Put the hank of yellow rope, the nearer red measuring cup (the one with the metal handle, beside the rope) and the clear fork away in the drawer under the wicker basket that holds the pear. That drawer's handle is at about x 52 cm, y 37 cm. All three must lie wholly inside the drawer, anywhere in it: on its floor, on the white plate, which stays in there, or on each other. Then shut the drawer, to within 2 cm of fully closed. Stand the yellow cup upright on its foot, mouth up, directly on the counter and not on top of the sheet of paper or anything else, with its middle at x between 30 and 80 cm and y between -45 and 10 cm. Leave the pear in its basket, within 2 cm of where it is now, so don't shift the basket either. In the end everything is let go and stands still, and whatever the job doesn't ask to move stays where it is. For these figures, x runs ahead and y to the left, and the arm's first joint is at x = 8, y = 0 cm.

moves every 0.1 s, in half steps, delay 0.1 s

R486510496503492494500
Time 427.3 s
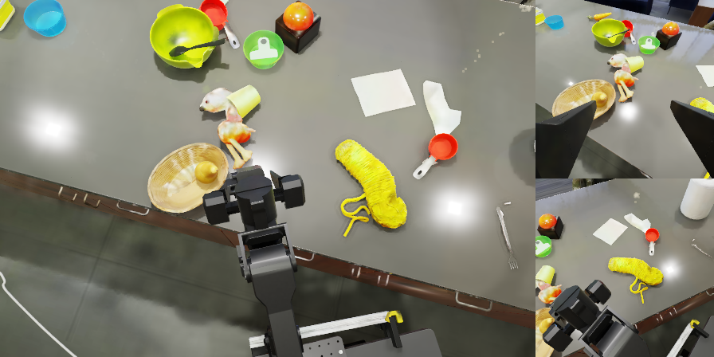C574 R490684306483565574598501522086

R475518491505484488500
R450534484508470477494
R435542479513460470494
R418554472518448462494
R413562471521444461500
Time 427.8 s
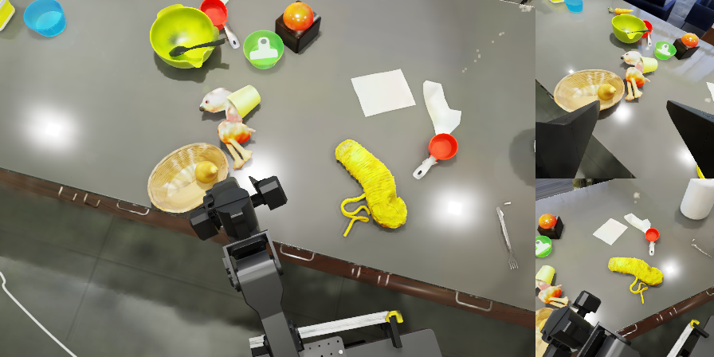C574 R479692303476564574588483543078

R406566470525444459491
R406562470528444459500
R405566469528446459491
R403566470529446461500
R399570467533448461490
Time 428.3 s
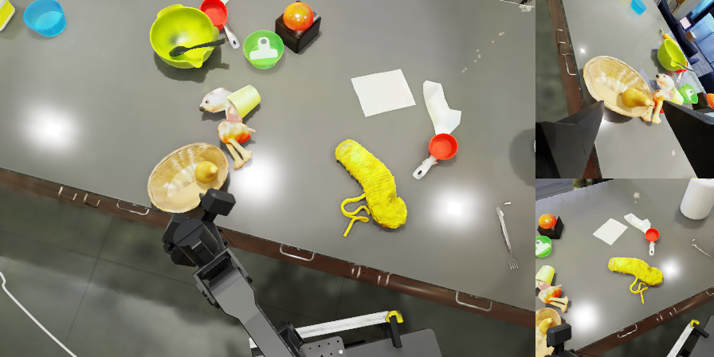C574 R452710294460559571541442571060

R397572468536448462500
R397580471538450461491
R399584474538454461500
R405598482539460462492
R412604490540464464500
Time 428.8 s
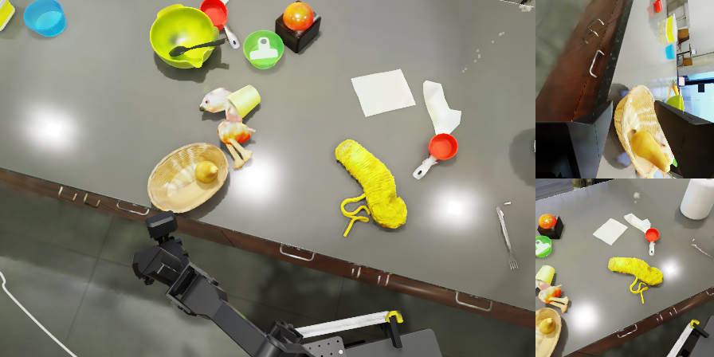C574 R427732287449552568488417555050

R426616503538472465495
R436620508536476466500
R456612515528484473500
R469602522523490480500
R482574521516496487500
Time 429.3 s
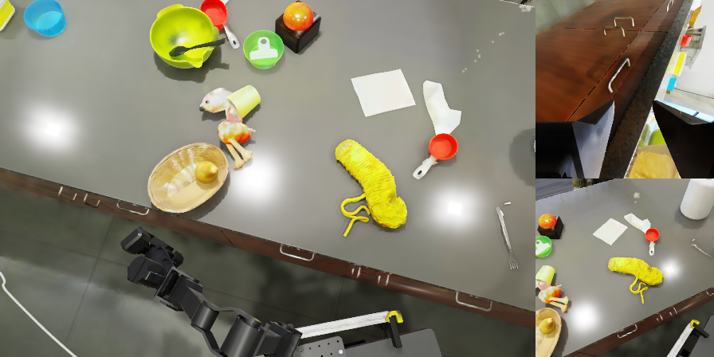C574 R414761289448547571457414526044

R489548518511500491500
R495522507505500497500
R497506504
R499496503
hold
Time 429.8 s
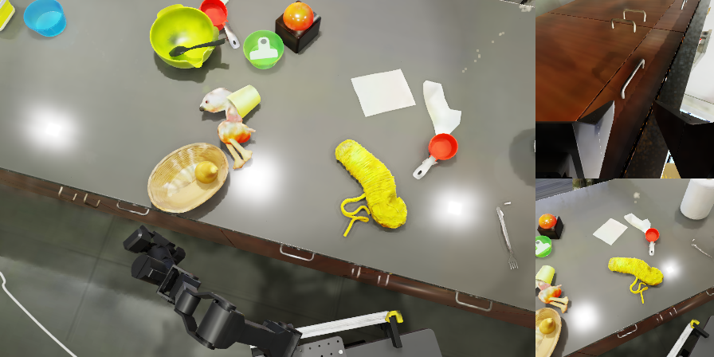C574 R413767291450546574454414522044

hold
hold
R491514517503502505500
R483528530508504509500
R474540544509506511500
R469542552507508512500
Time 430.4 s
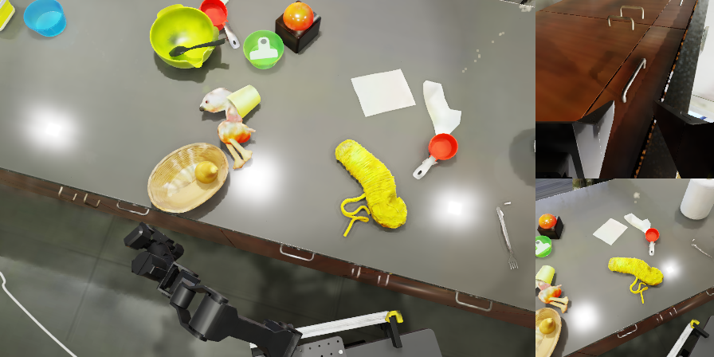C574 R410771295449542575458412521044

R474532547505508509500
R479522537502506503500
R488510520500502500460
R497502506500500500460
R500500500500500500472
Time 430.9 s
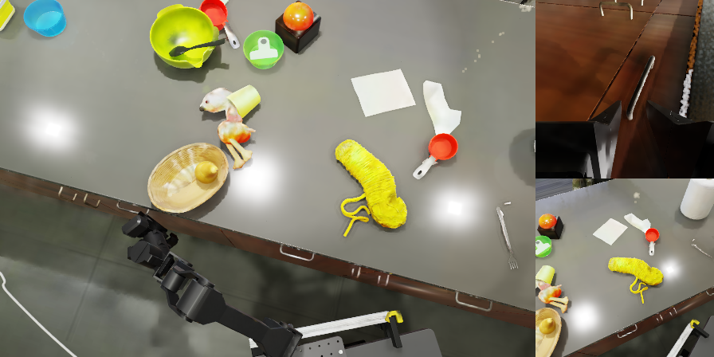C574 R406778304451538579462410520010

R499498498500500500491
R498496501501500502492
R498498501501500502492
R493496483501496502492
R492500465498494501492
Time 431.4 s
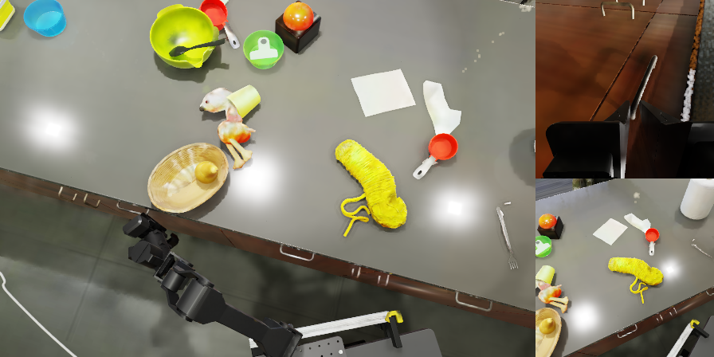C574 R406778304451538579463409520010

R484502434497488502492
R481502417495484503492
R478502407496482505492
R478502403495482503492
R476500404493480504492
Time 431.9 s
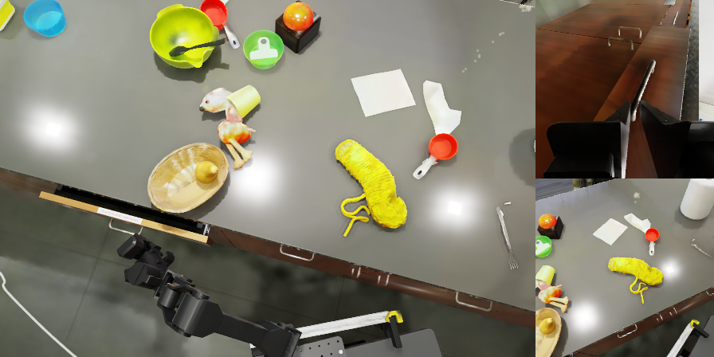C574 R400778284440539570463409518009

R477500401493480504492
R478500403495480503493
R477502401495480503493
R478502403495478503493
R479502402493480504493
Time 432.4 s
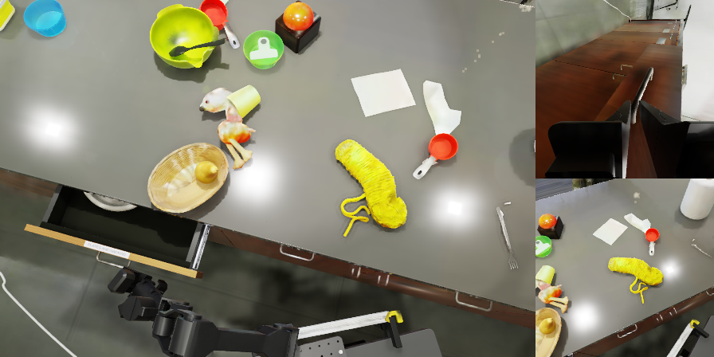C574 R395778262429540558462409516008

R479502402492480502493
R479502402494480501494
R482502407494480501494
R481502412494482501494
R486502434496488500494
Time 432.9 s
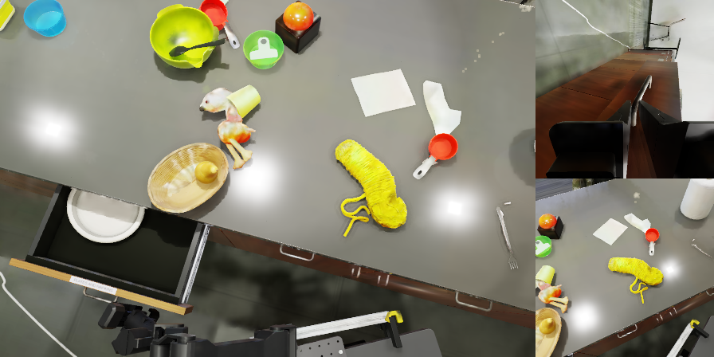C574 R388778236418541540461409514007

R492500452497492499494
R499502478497496499520
R502502495500498500520
R504502503500500500518
hold
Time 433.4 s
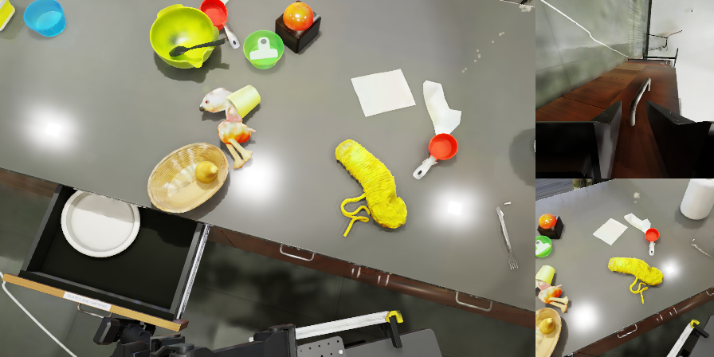C574 R387777230416541537462409514028

R503504498
R503504498
hold
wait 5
R504492482499494498500
R508486461497488499500
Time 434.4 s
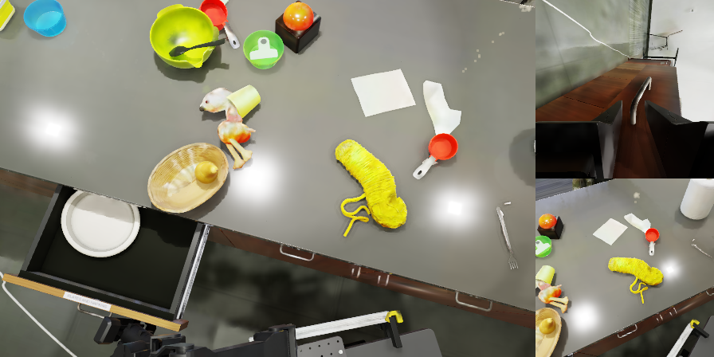C574 R388777229417542536461409514026

R509464463493488499500
R509446472490492499500
R512410489482500496500
R514384497478504494500
R520364503474506494532
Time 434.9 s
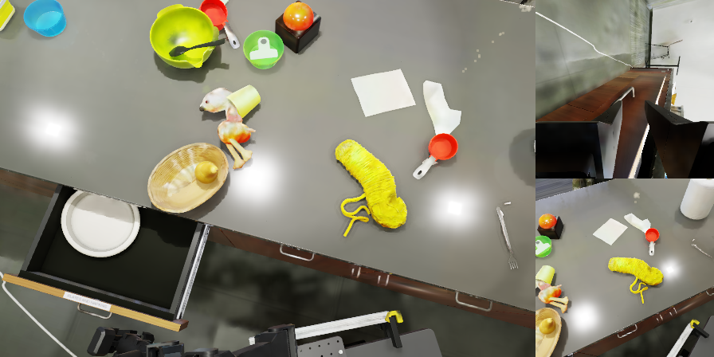C574 R390760223416547527458412523026

R522356506471508493532
R539370520471510493519
R553384533474514494500
R573416553477518497500
R590434567480522497500
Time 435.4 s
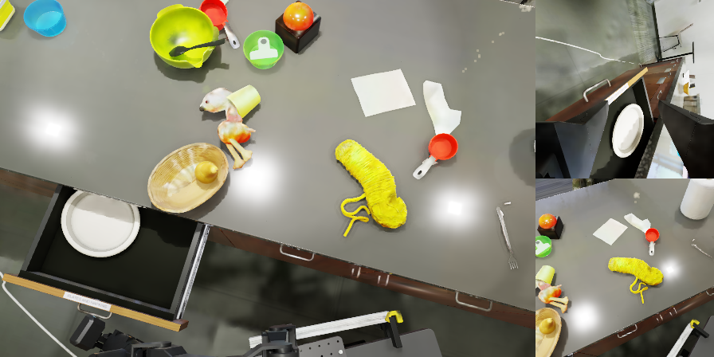C574 R401729229421557524458422546058

R606462583482528496500
R614476590485532497500
R621484590484536500500
R623486585485540502500
R626486581485544502500
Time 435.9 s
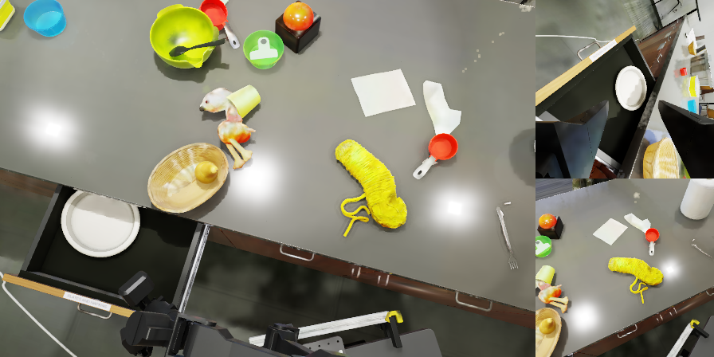C574 R426722249429561536472430565058

R627488580486546503500
R632490575484552504500
R633492570485556506500
R637494565486562508500
R641494563486566508500
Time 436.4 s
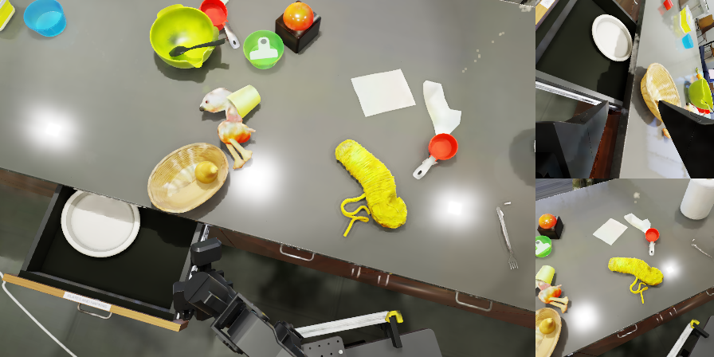C574 R463719270450565558513440579058

R641496556487568510500
R641496552490570510500
R645498547491572512500
R647498542492572514500
R650502535494572515500
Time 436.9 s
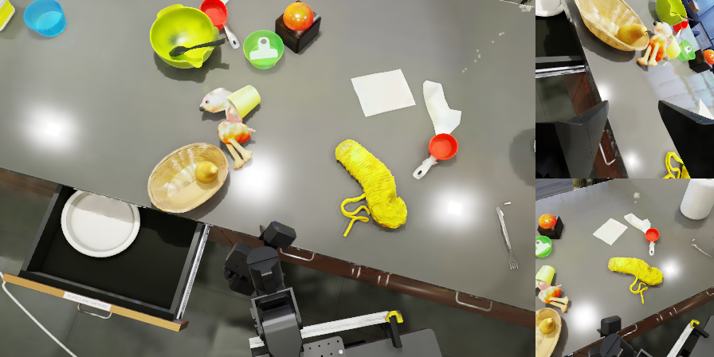C574 R499718282486568572564451559058

R648502532497570515500
R650504526497566515500
R650506522500562516500
R649508517502556515500
R649506513502554515500
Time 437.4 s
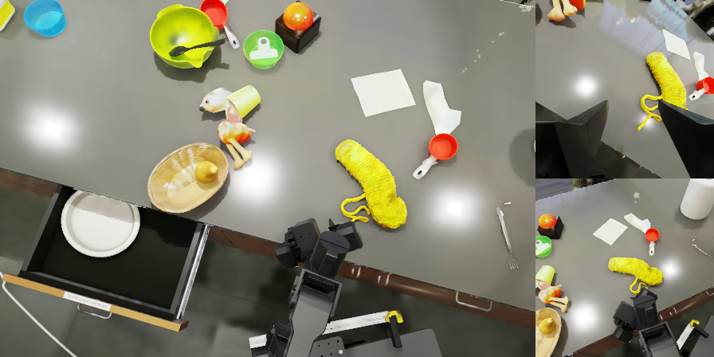C574 R537720288517570570592463514058

R650510506503548514500
R651510503505546513500
R649514497505542513500
R648514495505538513500
R650516490507534512500
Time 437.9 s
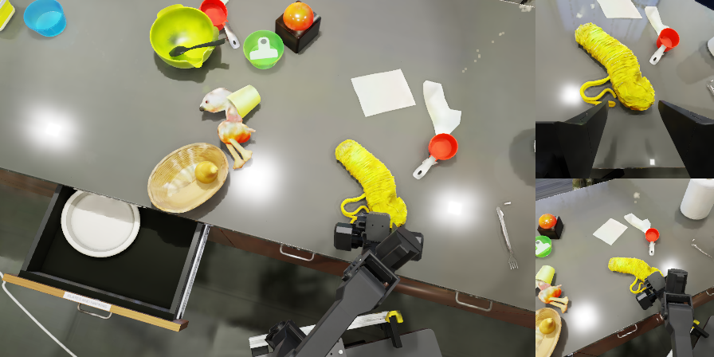C574 R574724288535571561594474476058

R648516486507532512500
R647518480507530512500
R648518477508528509500
R647518475509524509500
R646520474508522509500
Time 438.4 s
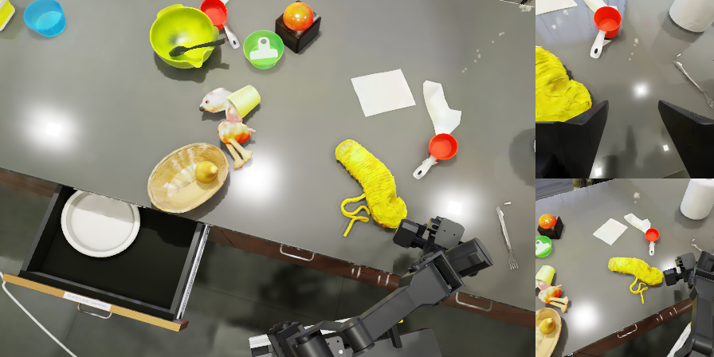C574 R611729283543571556586486452058

R646518474508520509500
R644518475510520510500
R633514476509518509500
R621514478508514507500
R588512485505508504500
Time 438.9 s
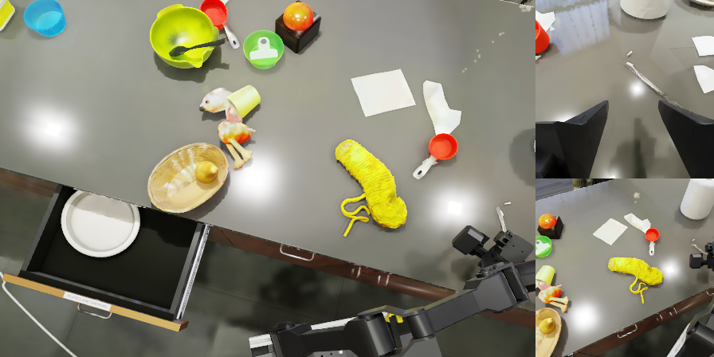C574 R643734277546571554578496438058

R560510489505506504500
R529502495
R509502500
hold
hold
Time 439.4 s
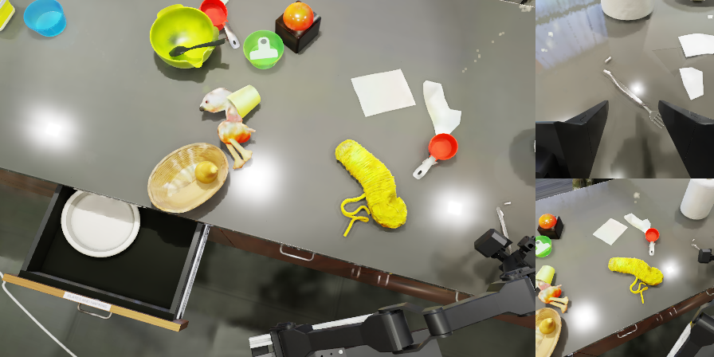C574 R653736276546571554576500435058

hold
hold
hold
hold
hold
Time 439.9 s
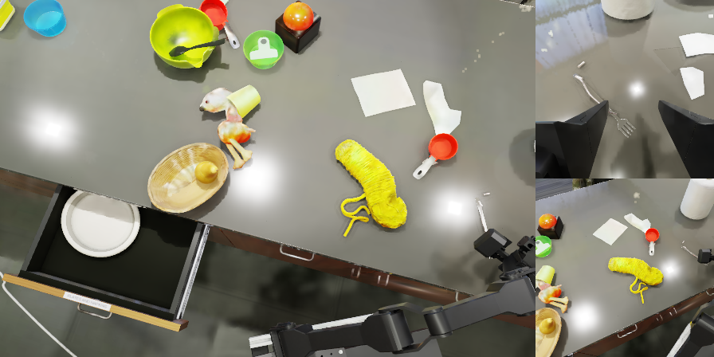C574 R653736276546571554576500435058

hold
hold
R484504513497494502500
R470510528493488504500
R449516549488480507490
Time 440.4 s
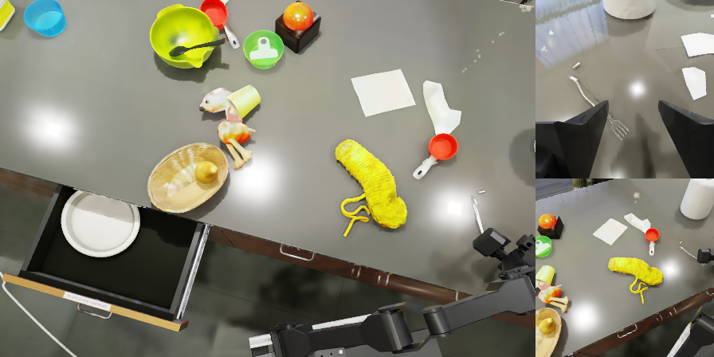C574 R650737278543572554579499438058

R438522562487474510490
R456528552490480506500
R480536541495486503500
R501546527497494502500
R511552524
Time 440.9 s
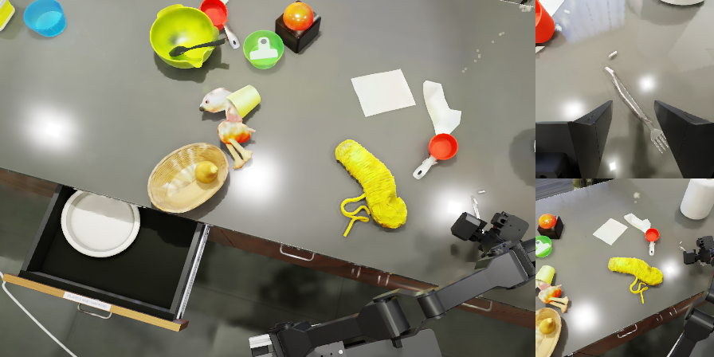C574 R642745290531578554587500451047

R512544518
R509534516
R504516507500502500460
R501506502500502500460
R501504497500500500467
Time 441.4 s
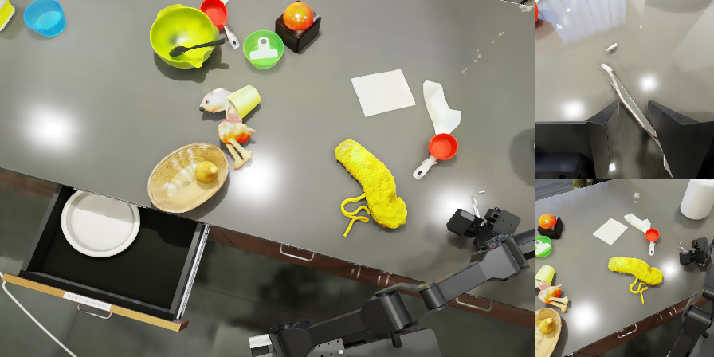C574 R643751294531578554587499451012

R502504499500500500489
R502502499500500500495
R500502500500500500495
R500502500500500500495
R492480491
R488458479
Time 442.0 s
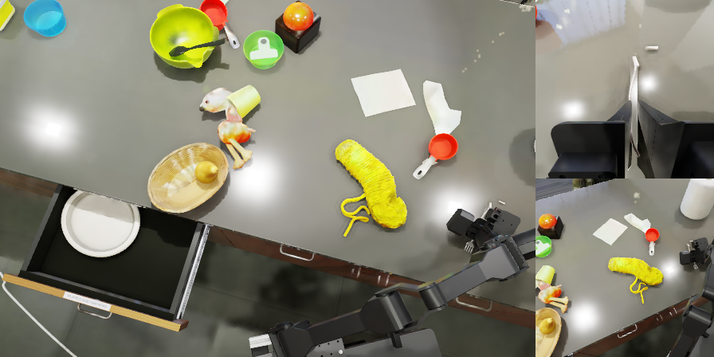C574 R643751293531578554587499451006

R480426468
R478400460500500496495
R479414466
R485436474
R491472489
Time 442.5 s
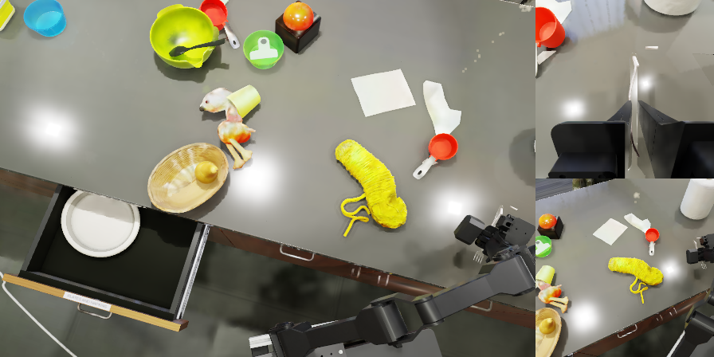C574 R639733285533578554587498450006

R498488497
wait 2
R500496500
hold
R478496501
R457494501502498499495
R420492504502492499495
